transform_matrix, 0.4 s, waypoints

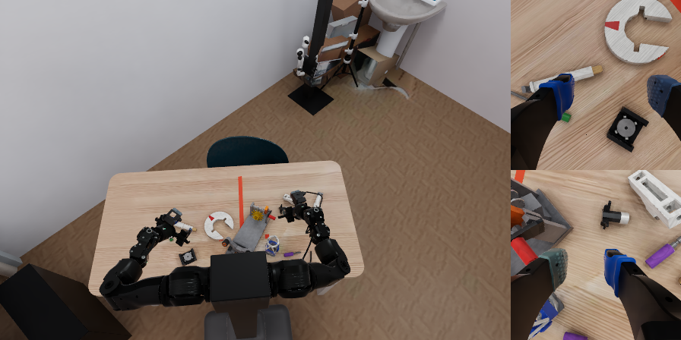R 329 -207 122, 42 35 -84, 27 -93 -25, 33. L 283 229 174, 49 -41 -77, -63 -78 1, 66. Camera -162 -38 1334, 50 -3 -86, -8 -100 -1
right matrix: 0.865 0.271 0.423 0.329 0.120 -0.929 0.351 -0.207 0.488 -0.253 -0.835 0.122; gripper: 0.033
left matrix: 0.601 -0.631 0.490 0.283 -0.483 -0.776 -0.407 0.229 0.637 0.007 -0.771 0.174; gripper: 0.066

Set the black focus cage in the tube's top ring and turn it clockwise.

right matrix: 0.916 0.180 0.359 0.362 0.040 -0.930 0.364 -0.210 0.399 -0.319 -0.859 0.065
left matrix: 0.601 -0.632 0.490 0.283 -0.483 -0.775 -0.407 0.229 0.637 0.008 -0.771 0.174; gripper: 0.067
